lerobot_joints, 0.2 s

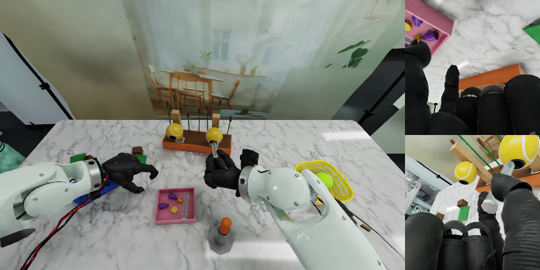R joints -87 -69 69 -106 154 -12 -53, 480 -48 185, 94 0 -33, 12 -93 34, 10, tips 12 -131 195, 5 -152 185, -10 -130 105, 7 -131 92, 23 -123 99. L joints 52 -27 -20 -94 30 -12 -2, 422 174 101, -22 -42 -88, 93 -35 -6, 36, tips -29 121 207, -34 172 192, -21 130 100, -12 126 85, 11 123 92. Camera 170 -11 611, 68 0 -74, 0 -100 0
{"right_j1.pos": -86.9, "right_j2.pos": -69.1, "right_j3.pos": 68.9, "right_j4.pos": -106.1, "right_j5.pos": 154.5, "right_j6.pos": -11.8, "right_j7.pos": -53.5, "right_grip.pos": 10, "right_thumb_x.pos": 11.5, "right_thumb_y.pos": -130.6, "right_thumb_z.pos": 194.6, "right_index_x.pos": 4.9, "right_index_y.pos": -152.3, "right_index_z.pos": 185.0, "right_middle_x.pos": -9.5, "right_middle_y.pos": -130.2, "right_middle_z.pos": 105.4, "right_ring_x.pos": 6.8, "right_ring_y.pos": -130.9, "right_ring_z.pos": 92.2, "right_little_x.pos": 23.3, "right_little_y.pos": -123.1, "right_little_z.pos": 99.0, "left_j1.pos": 52.4, "left_j2.pos": -27.1, "left_j3.pos": -20.0, "left_j4.pos": -94.0, "left_j5.pos": 29.7, "left_j6.pos": -12.4, "left_j7.pos": -1.9, "left_grip.pos": 39, "left_thumb_x.pos": -28.8, "left_thumb_y.pos": 121.3, "left_thumb_z.pos": 207.1, "left_index_x.pos": -34.3, "left_index_y.pos": 172.5, "left_index_z.pos": 191.9, "left_middle_x.pos": -20.7, "left_middle_y.pos": 129.6, "left_middle_z.pos": 100.0, "left_ring_x.pos": -11.7, "left_ring_y.pos": 125.6, "left_ring_z.pos": 85.5, "left_little_x.pos": 10.8, "left_little_y.pos": 122.6, "left_little_z.pos": 92.0}

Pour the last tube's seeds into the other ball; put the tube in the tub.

{"right_j1.pos": -88.5, "right_j2.pos": -67.9, "right_j3.pos": 67.7, "right_j4.pos": -110.8, "right_j5.pos": 150.8, "right_j6.pos": -14.2, "right_j7.pos": -53.0, "right_grip.pos": 0, "right_thumb_x.pos": 11.1, "right_thumb_y.pos": -131.1, "right_thumb_z.pos": 194.5, "right_index_x.pos": 4.9, "right_index_y.pos": -152.5, "right_index_z.pos": 185.1, "right_middle_x.pos": -9.5, "right_middle_y.pos": -130.2, "right_middle_z.pos": 105.4, "right_ring_x.pos": 6.8, "right_ring_y.pos": -130.9, "right_ring_z.pos": 92.2, "right_little_x.pos": 23.3, "right_little_y.pos": -123.1, "right_little_z.pos": 99.0, "left_j1.pos": 51.1, "left_j2.pos": -24.9, "left_j3.pos": -20.8, "left_j4.pos": -94.4, "left_j5.pos": 30.0, "left_j6.pos": -10.4, "left_j7.pos": -4.5, "left_grip.pos": 46, "left_thumb_x.pos": -30.0, "left_thumb_y.pos": 120.1, "left_thumb_z.pos": 207.3, "left_index_x.pos": -35.2, "left_index_y.pos": 173.6, "left_index_z.pos": 192.1, "left_middle_x.pos": -20.7, "left_middle_y.pos": 129.6, "left_middle_z.pos": 100.0, "left_ring_x.pos": -11.7, "left_ring_y.pos": 125.7, "left_ring_z.pos": 85.5, "left_little_x.pos": 10.8, "left_little_y.pos": 122.7, "left_little_z.pos": 91.9}
